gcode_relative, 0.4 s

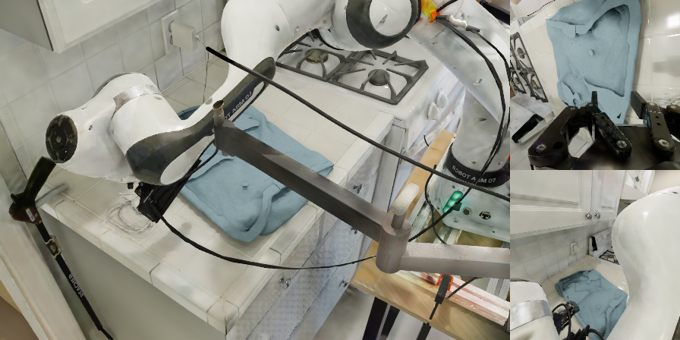R 491 378 162, -1 -67 -74, 23 72 -66, 51. Camera -23 908 864, 39 -61 -69, -84 -54 0

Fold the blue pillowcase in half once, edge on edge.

G91 G1 X0.1 Y0.6 Z-1.8 A0.0 B0.1 C0.1 S50.0
